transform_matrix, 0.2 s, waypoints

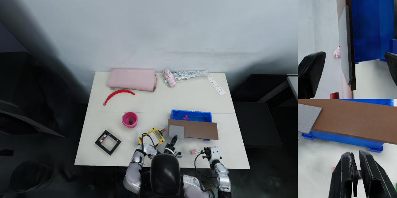R 196 -286 170, 80 16 -58, 19 -98 -1, 10. L 266 -107 91, 85 -49 -18, -17 8 -98, 77. Camera 15 51 1146, 47 3 -88, 4 -100 -1
right matrix: 0.567 0.189 0.802 0.196 0.100 -0.982 0.160 -0.286 0.817 -0.011 -0.576 0.170; gripper: 0.010
left matrix: -0.500 -0.167 0.850 0.266 -0.866 0.079 -0.494 -0.107 0.016 -0.983 -0.184 0.091; gripper: 0.077

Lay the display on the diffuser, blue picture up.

right matrix: 0.568 0.188 0.801 0.196 0.099 -0.982 0.161 -0.286 0.817 -0.012 -0.576 0.170
left matrix: -0.566 -0.005 0.825 0.267 -0.825 0.013 -0.566 -0.108 -0.008 -1.000 -0.011 0.094; gripper: 0.076
